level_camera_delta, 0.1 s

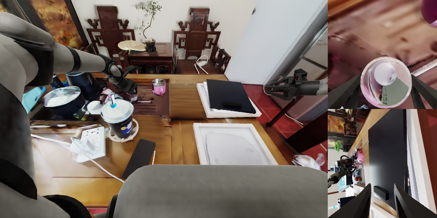R 479 313 430, -69 45 57, 48 87 -11, 31. L -190 418 552, 23 87 43, 88 0 -48, 65. Base. Camera 432, 0 72 69, 100 0 0

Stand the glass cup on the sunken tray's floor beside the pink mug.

R500500500500500500501 L507497496498501500490 B500500500
